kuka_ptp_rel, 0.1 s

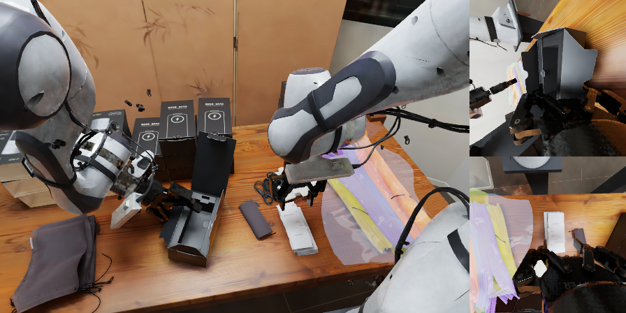R joints 34 -12 -23 -160 -4 136 12, 307 -229 93, -22 0 -98, -2 100 0, 70. L joints -37 21 21 -140 -76 118 65, 353 38 41, -27 -73 -62, 21 59 -78, 87. Camera -117 6 720, 70 -12 -70, -17 -99 0

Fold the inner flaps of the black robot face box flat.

R: GRIP(69.5)
L: PTP_REL {A1 0.58, A2 -0.11, A3 0.47, A4 0.02, A5 0.87, A6 -0.53, A7 0.11}
L: GRIP(85.8)
